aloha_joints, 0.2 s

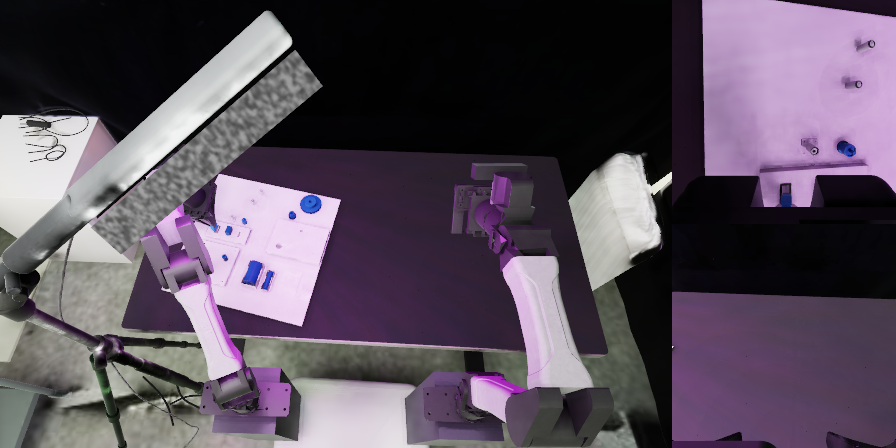R joints 1 73 73 -41 0 0, 343 -243 239, 75 2 -66, 2 -100 0, 73. L joints 23 138 122 -68 18 32, 433 398 46, 22 -25 -94, -20 -96 21, 7. Camera -105 27 998, 50 3 -87, 3 -100 -2
[0.401, 2.404, 2.127, -1.187, 0.323, 0.561, 0.09, 0.016, 1.277, 1.267, -0.708, 0.000, -0.003, 0.99]

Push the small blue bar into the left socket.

[0.399, 2.415, 2.115, -1.184, 0.322, 0.560, 0.00, 0.016, 1.277, 1.267, -0.708, 0.000, -0.003, 0.99]
